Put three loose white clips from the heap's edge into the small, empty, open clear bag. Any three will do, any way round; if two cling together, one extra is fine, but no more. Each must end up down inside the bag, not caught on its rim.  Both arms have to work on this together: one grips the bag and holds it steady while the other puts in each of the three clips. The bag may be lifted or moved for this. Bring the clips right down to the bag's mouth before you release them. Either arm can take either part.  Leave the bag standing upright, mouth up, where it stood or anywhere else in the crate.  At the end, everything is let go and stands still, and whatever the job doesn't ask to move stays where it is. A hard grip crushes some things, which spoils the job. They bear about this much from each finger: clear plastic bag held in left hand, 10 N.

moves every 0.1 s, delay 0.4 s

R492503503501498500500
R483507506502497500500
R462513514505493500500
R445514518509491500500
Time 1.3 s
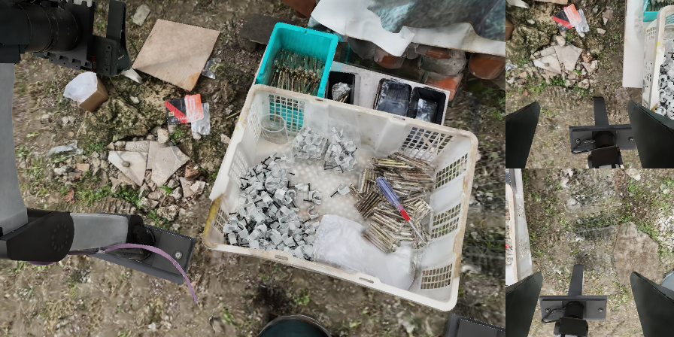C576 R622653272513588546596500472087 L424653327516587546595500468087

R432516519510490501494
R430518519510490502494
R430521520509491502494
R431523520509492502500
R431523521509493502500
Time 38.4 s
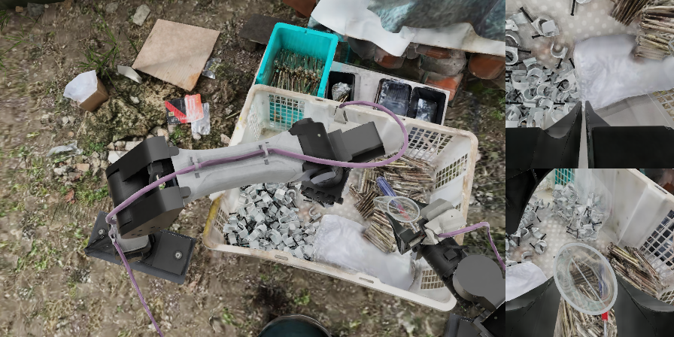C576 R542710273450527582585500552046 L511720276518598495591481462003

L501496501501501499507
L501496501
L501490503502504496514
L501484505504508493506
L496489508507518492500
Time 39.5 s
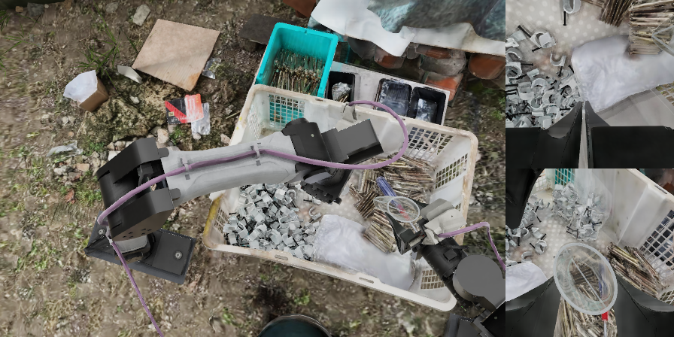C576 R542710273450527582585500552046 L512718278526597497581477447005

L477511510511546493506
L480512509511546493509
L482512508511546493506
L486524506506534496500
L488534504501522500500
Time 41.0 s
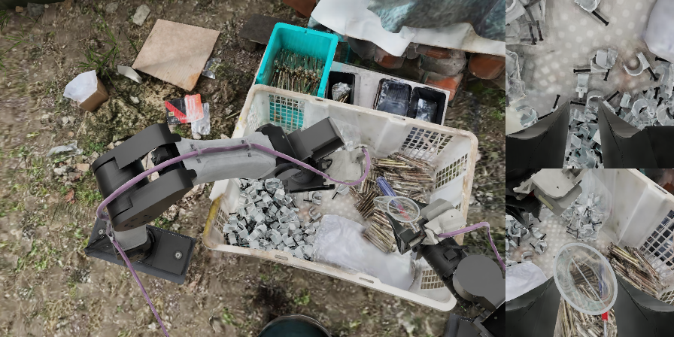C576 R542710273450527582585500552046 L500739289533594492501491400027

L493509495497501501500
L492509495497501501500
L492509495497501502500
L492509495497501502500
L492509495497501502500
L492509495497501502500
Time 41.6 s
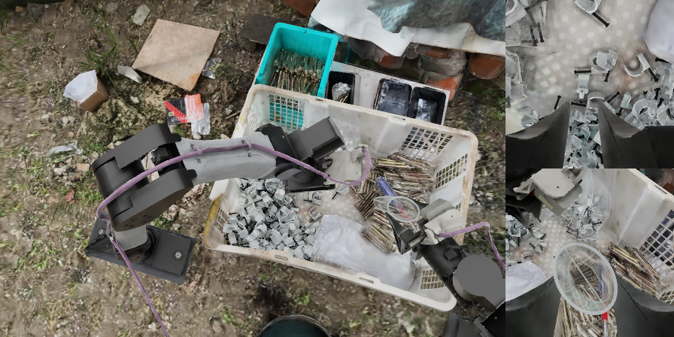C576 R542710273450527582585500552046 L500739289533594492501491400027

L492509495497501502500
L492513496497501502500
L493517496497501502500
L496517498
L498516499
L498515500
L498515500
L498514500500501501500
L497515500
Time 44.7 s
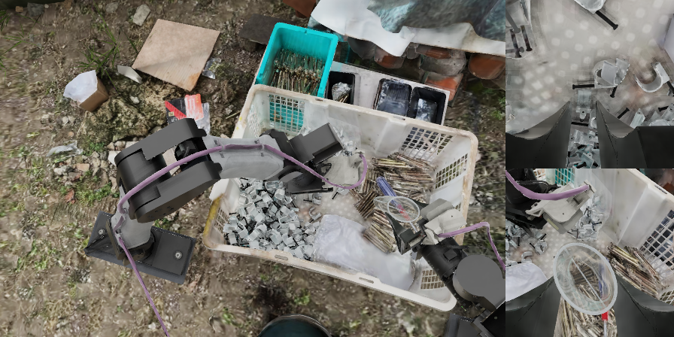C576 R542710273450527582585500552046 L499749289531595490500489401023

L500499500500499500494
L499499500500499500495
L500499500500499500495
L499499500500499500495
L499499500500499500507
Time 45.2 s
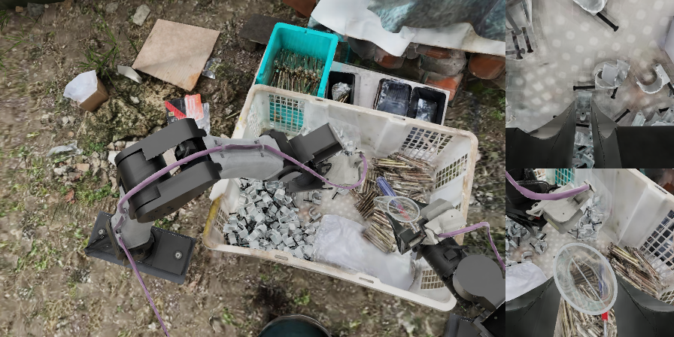C576 R542710273450527582585500552046 L499749289532594490500489401014

hold
hold
hold
L506489502501500497505
L512478503502500493500
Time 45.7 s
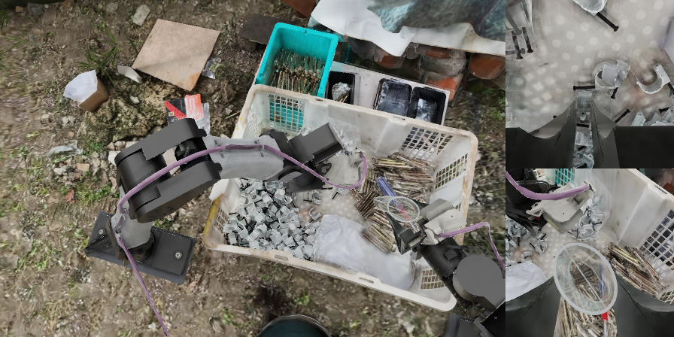C576 R542710273450527582585500552046 L499749289532594490500489401013

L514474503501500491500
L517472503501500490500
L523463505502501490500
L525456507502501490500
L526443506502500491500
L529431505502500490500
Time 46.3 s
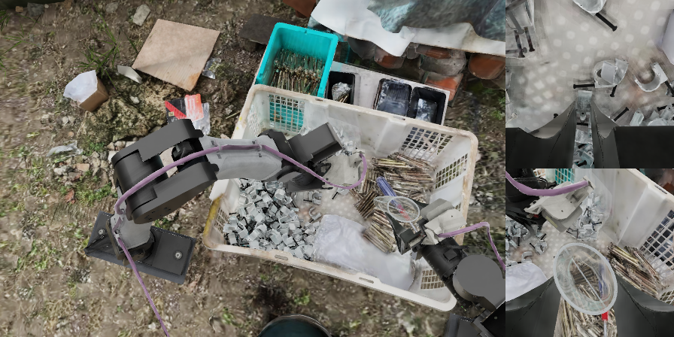C576 R542710273450527582585500552046 L500748289534594490500490400013

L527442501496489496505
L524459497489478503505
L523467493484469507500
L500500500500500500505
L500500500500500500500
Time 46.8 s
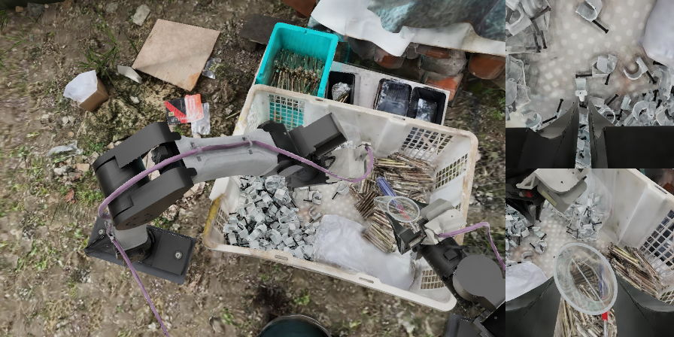C576 R542710273450527582585500552046 L502736290535593490500489401008

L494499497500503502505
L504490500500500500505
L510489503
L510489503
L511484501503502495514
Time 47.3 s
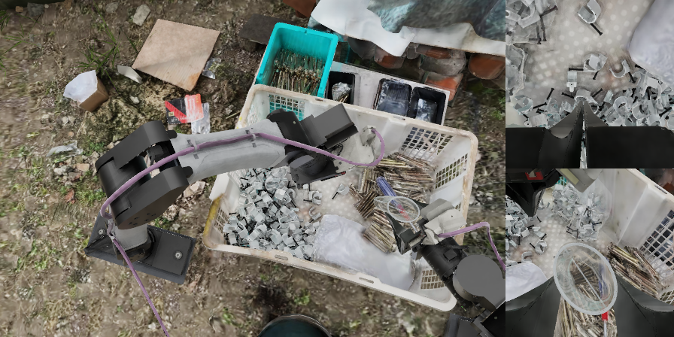C576 R542710273450527582585500552046 L504731289531594488516483403001

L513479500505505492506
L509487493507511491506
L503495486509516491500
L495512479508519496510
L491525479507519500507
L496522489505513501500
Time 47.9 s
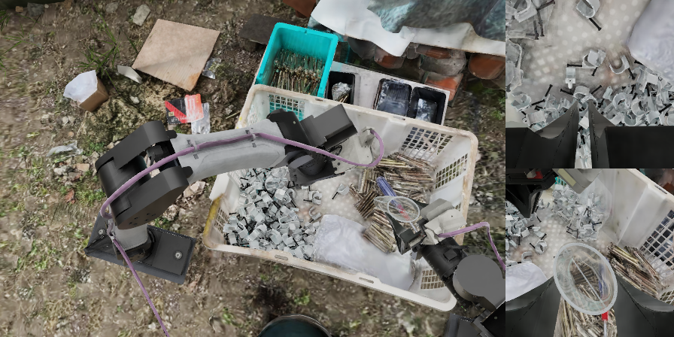C576 R542710273450527582585500552046 L503731288530595488515483403008

L501517496504508501500
L503512500503504501500
L502509500502503501500
L502505499502503501500
L502503499502503500500
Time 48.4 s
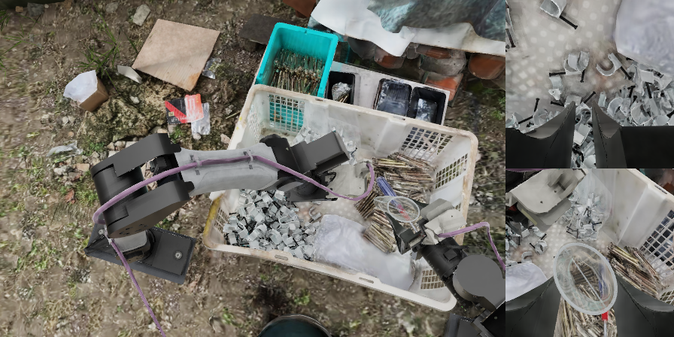C576 R542710273450527582585500552046 L501738282532594488496488401016

L503501499
L502501498
L502501498
L502500498
L502500498
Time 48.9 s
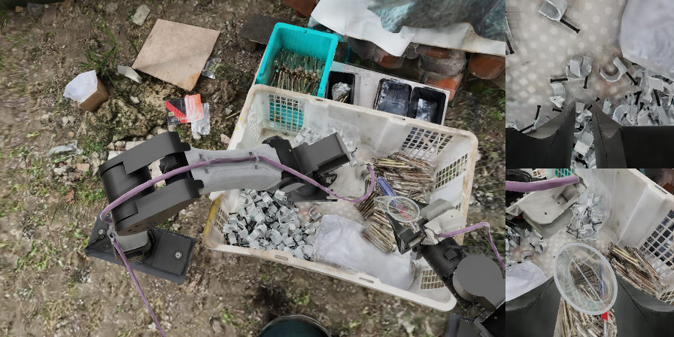C576 R542710273450527582585500552046 L501741282532594488494489401016

L502500498
L502500498
L502500499
L503500499
L502500499
L502500499
L502500499
L502500499
L502500499
L502500499
hold
L502500501
L502500501
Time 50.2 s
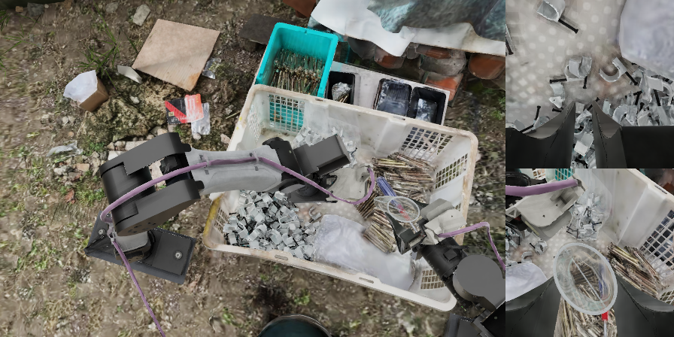C576 R542710273450527582585500552046 L501741282531594488493490401016

hold
L502499501
L502499501
L502499501
L502499501
L502499501
L502499501
L502499501
L502499501
L502499501
L502499501
L502499501
L502498501
L502503500
L502508500500499501500
L501512500
L501513500499499502500
L502511499
L503511499
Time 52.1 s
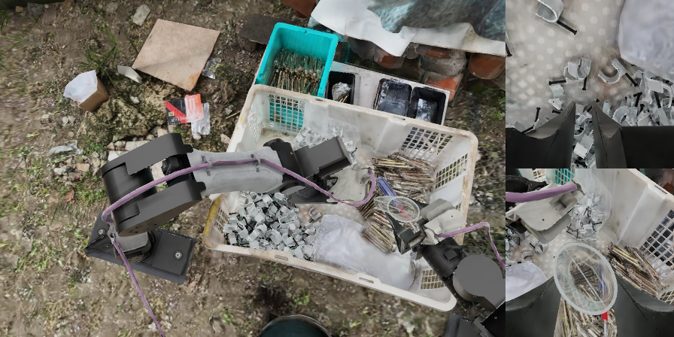C576 R542710273450527582585500552046 L501742282531594489492491401016

L502511499499499500500
L500512498
L499508498
L499504498
L500500498
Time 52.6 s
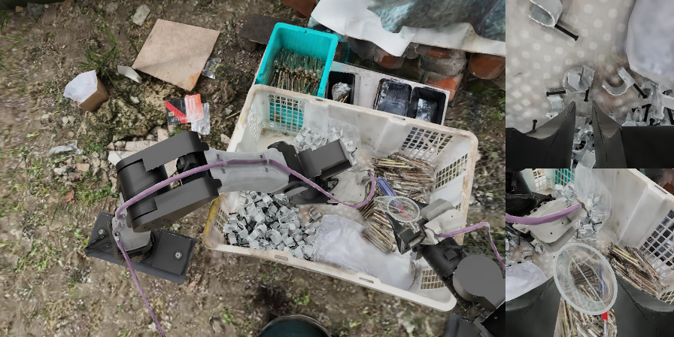C576 R542710273450527582585500552046 L502748282529595488492490401016

L499500498
L499500498
L499500498
L499500498
L499500498
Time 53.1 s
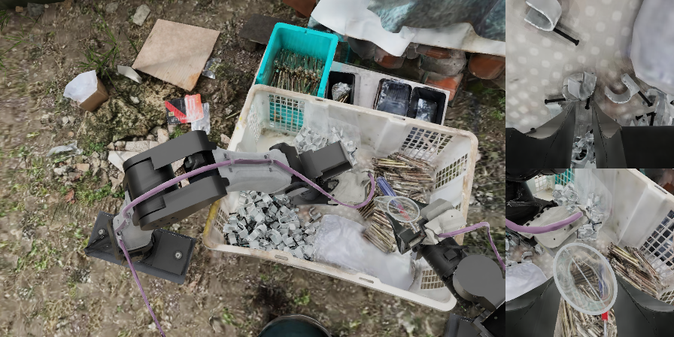C576 R542710273450527582585500552046 L502750282529595488493490401016

L499500498
L499500498
L499500498
L499500498
L499500498
L499501498499500501495
L499501498499500501495
L499500498499500501495
L500500498499500501495
L500500499499500501495
L500500499499500500495
hold
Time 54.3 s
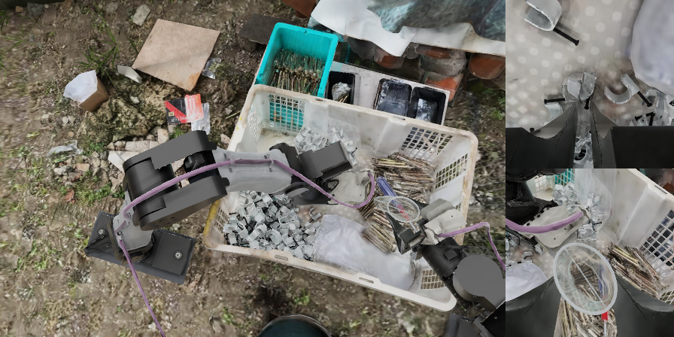C576 R542710273450527582585500552046 L502750282529595488493490401011

hold
hold
hold
L499501499499501501507
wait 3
L504492501500501498500
L508484502501500496500
L509482503501500495500
L510481503502500494500
L511479504502500494500
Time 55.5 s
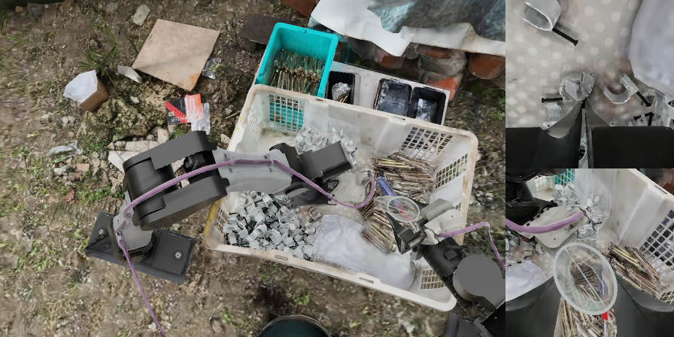C576 R542710273450527582585500552046 L501750282529595488493489401003

L511477504502500493500
L507485503502500496500
L504493502501500498500
L503494502
L503494502
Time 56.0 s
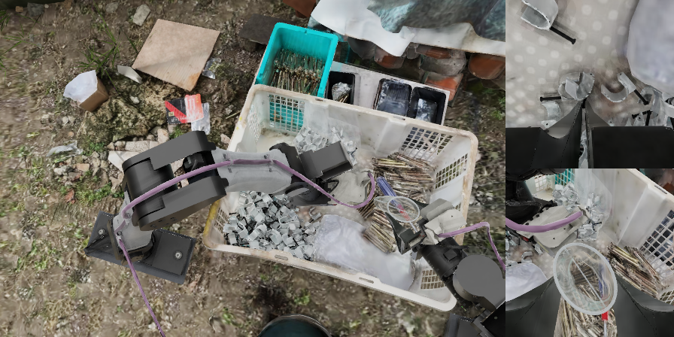C576 R542710273450527582585500552046 L501750281529595487493489401003

L504494502
L504494502
L504494502
L504494502
L504494502
L504494502
L503494502
L504494502
L503494502
L504494502
L504494502
L513481505502500495500
L522468508503500491500
L522461508504500491500
L516459506503500492500
L508456502502500495500
L504453500502500496500
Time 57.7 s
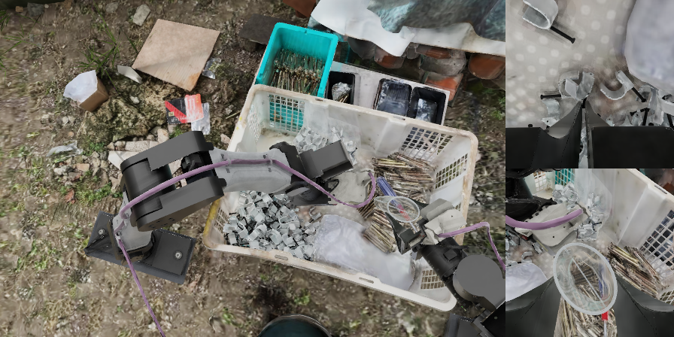C576 R542710273450527582585500552046 L502748282529595487493489401003

L507461499497493500500
L510472498492486503500
L512480497487478506500
L511484495484473508500
L512487494482471509500
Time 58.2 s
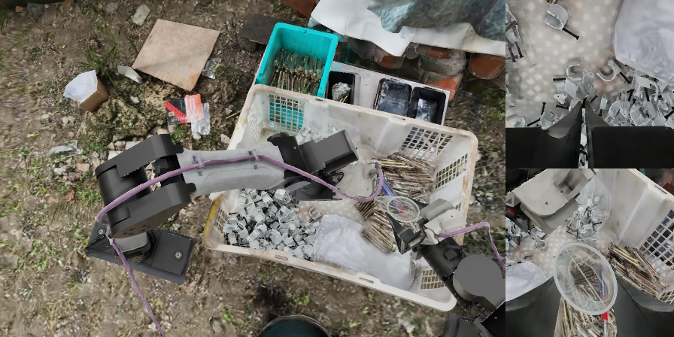C576 R542710273450527582585500552046 L504733282532594488493490401003

L512487495481469509500
L513486496481467509500
L514485495481467509500
L514485495480467510500
L514485495480467510500
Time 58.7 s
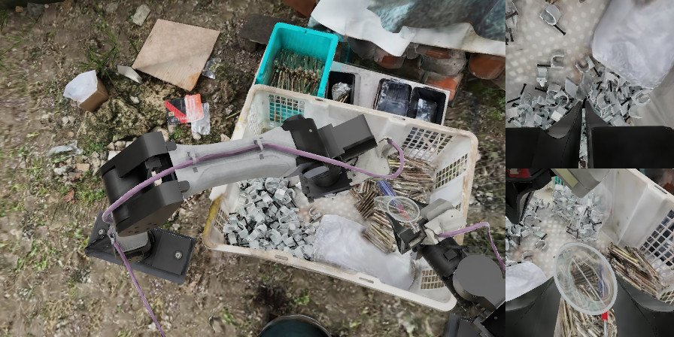C576 R542710273450527582585500552046 L508723280527595482516477404003

L515486495480467510500
L515485495480467511500
L515485495480467511500
L515485496480467511500
L515484496479467512500
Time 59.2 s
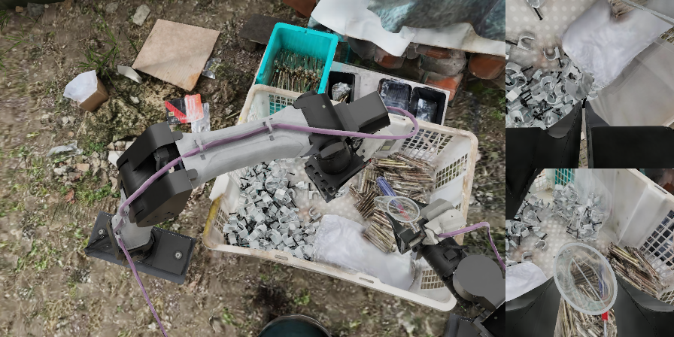C576 R542710273450527582585500552046 L513713277525592470557461428003

L515484496479467512500
L515477496479467510500
L515469496480467508500
L512471495479467510500
L509473493478467512500
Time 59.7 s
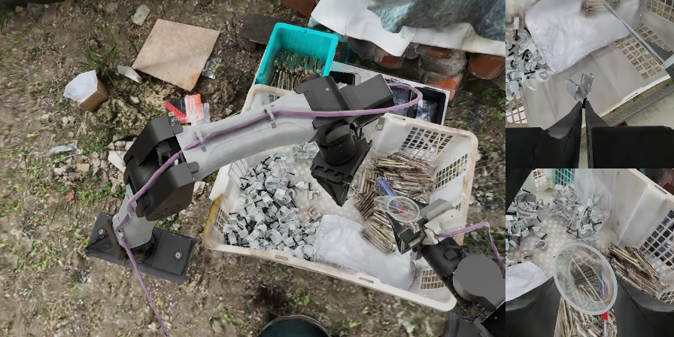C576 R542710273450527582585500552046 L518705274528587459584457466003

L508472494478467511500
L508473495479467511500
L510476497479467511500
L511478498478467512500
L522483499482474511500
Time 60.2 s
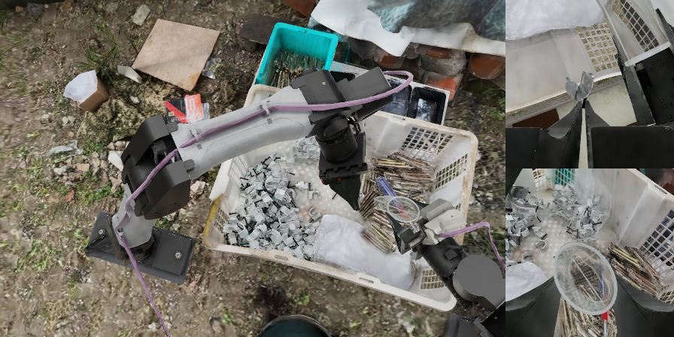C576 R542710273450527582585500552046 L523697271534580451594467510003

L533487501486481509500
L543492503491488505500
L545503499493494504500
L533516494495497506500
L524520492496498505500
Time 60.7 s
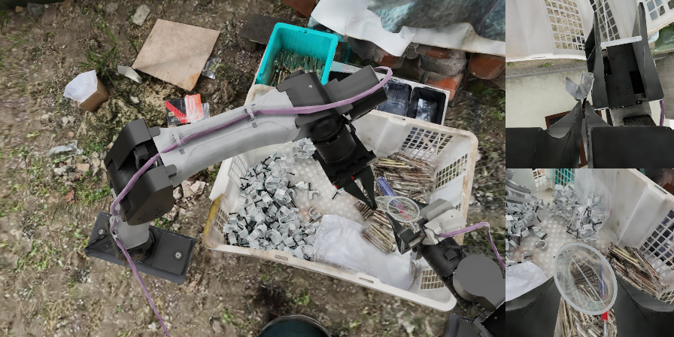C576 R542710273450527582585500552046 L530689271544574449585483549003

L514516494497498504500
L510513496498498502500
L505515498498498503500
L500520498498499505500
L498521498498499505500
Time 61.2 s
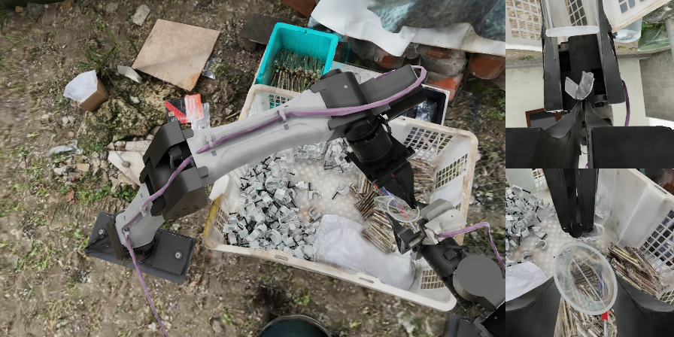C576 R542710273450527582585500552046 L544688270545572448582488555003

L498520498498500505500
L498520498498500505500
L499519498498500505500
L499519498498500505500
L499518498498500505500
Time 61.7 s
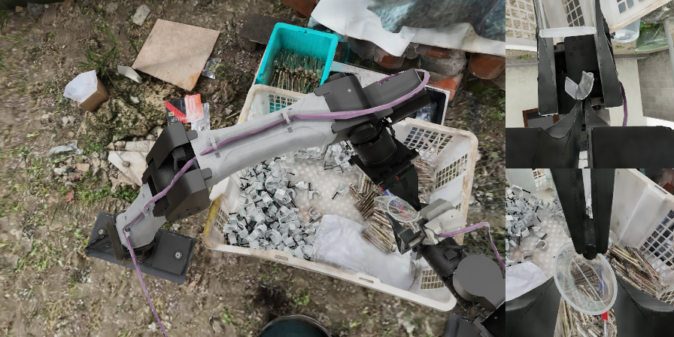C576 R542710273450527582585500552046 L545689269546572448582489556003

L499517498498500505500
L499516498499500504500
L499516498499500504500
L499515498499500504500
L499516498499500504500
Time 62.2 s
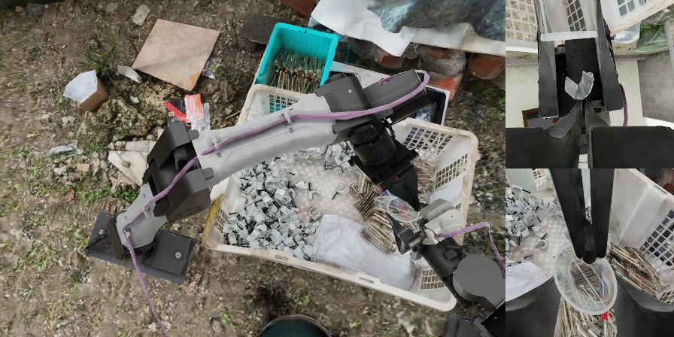C576 R542710273450527582585500552046 L545690269545572448582489557003

L499516498499500504500
L499515498499500504500
L499516499499500504500
L499515499499500504500
L499516499499500504500
L499516499499500504500
L500517498498500504500
L500519498498500504500
L500521498498500505500
L500522498497500505500
L500523498497500505500
L500523498497500505500
L500520497497500504500
L499518497497500504500
L499517497498500504500
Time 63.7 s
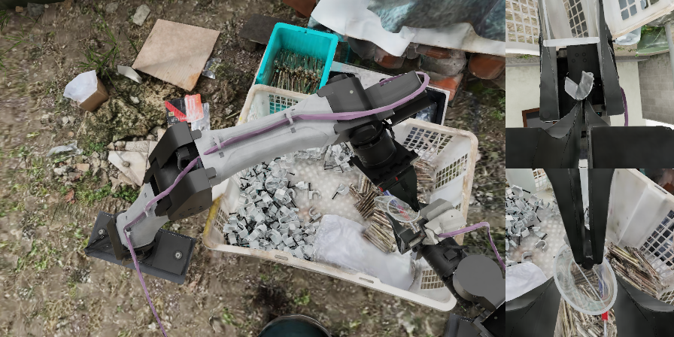C576 R542710273450527582585500552046 L545691269545572447582491557003

L499517497498500504500
L499517497498500504500
L499517497498500504500
L499517498498500504500
L499516498498500504500
L499512499498500503500
L499508499
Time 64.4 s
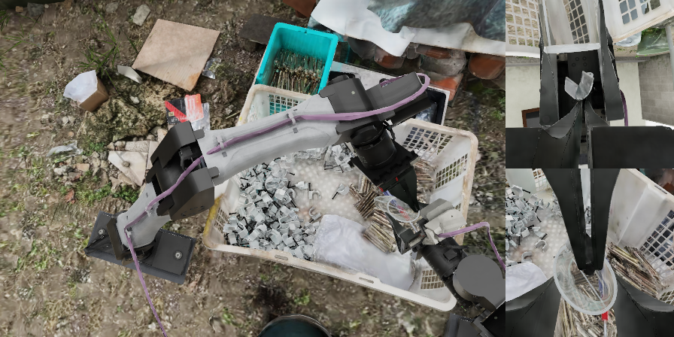C576 R542710273450527582585500552046 L545692269544573447582492557003

L499506499
L499506499
L499506499
L499506499
L499506499
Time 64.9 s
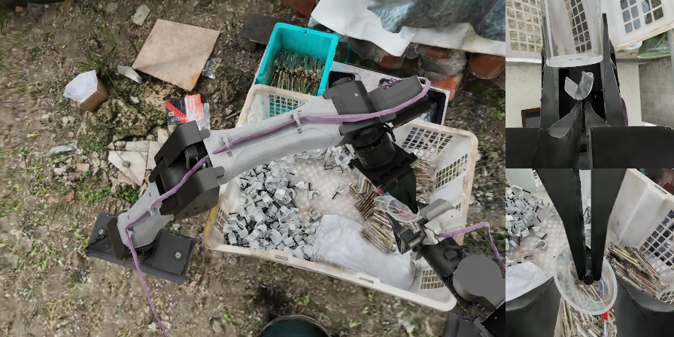C576 R542710273450527582585500552046 L545695269542573446582494556003

L499506499
L499505499
L499504499
L499502499
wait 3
L498501499
L497501499499500501500
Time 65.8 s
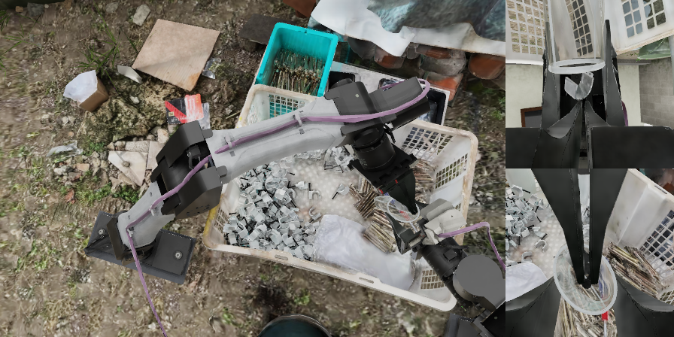C576 R542710273450527582585500552046 L545696269541573446582496557003

L497500499499500501500
L497498498499500501500
L497498499
L498497499
L498497499
L499497500
L499497500
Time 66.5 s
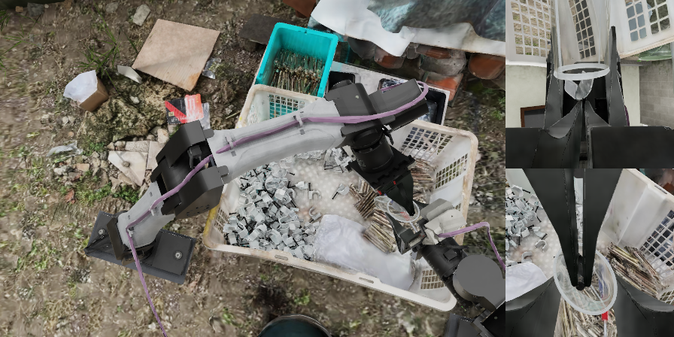C576 R542710273450527582585500552046 L544697268540573445582497557003

L499497499
L499497500
L499497500
L499497500
L499497500
L499497500
L499497500
L500496500
L500497500
L500496500500500500514
L500496500500500500510
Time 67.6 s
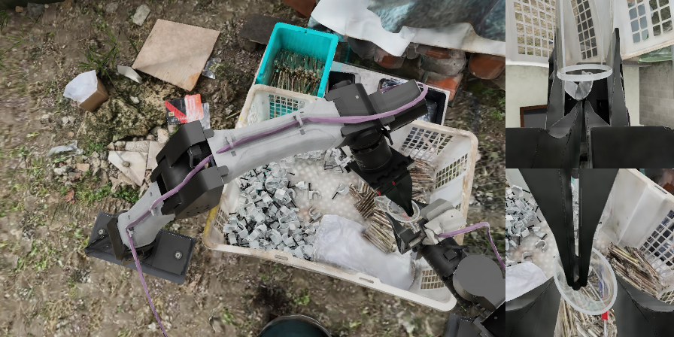C576 R542710273450527582585500552046 L544698268539573444582499557003

L501496500501500499505
L502496501
L502495501
L502495501
L502495501
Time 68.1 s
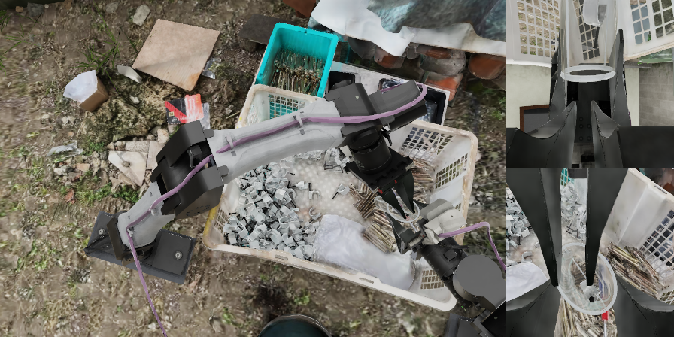C576 R542710273450527582585500552046 L543698268538573444582500557014

L502496501
L496473510503500494500
L489450519504500490500
L480448524509502491500
L476447531515504489500
L473464529526509493506
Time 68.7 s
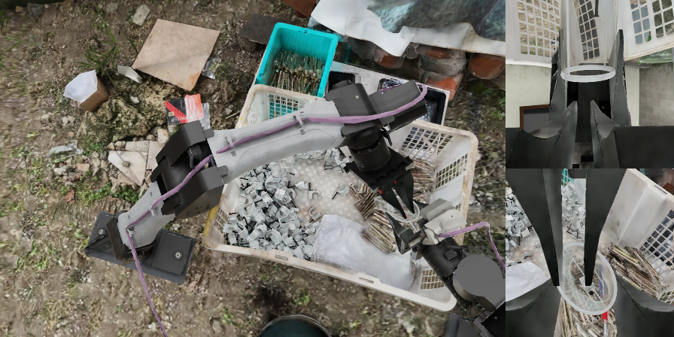C576 R542710273450527582585500552046 L543698268538573444582500557013

L470485525536513498506
L465505522542516503509
L459516522544517507506
L456519519545518510508
L456519521546518511506
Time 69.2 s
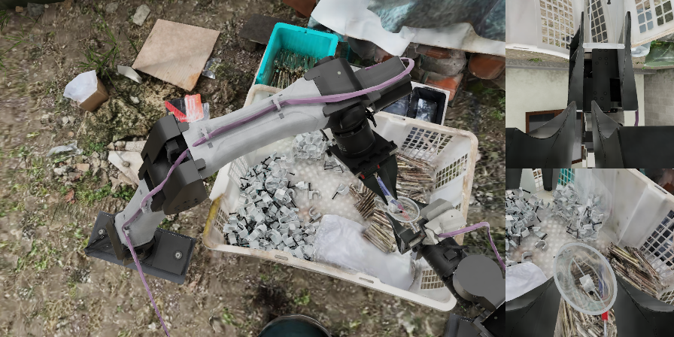C576 R542710273450527582585500552046 L534690273534579449585498553016

L460516526547518510508
L461513529548517510506
L465512530548517510508
L468512530548516511506
L471519530540513509505
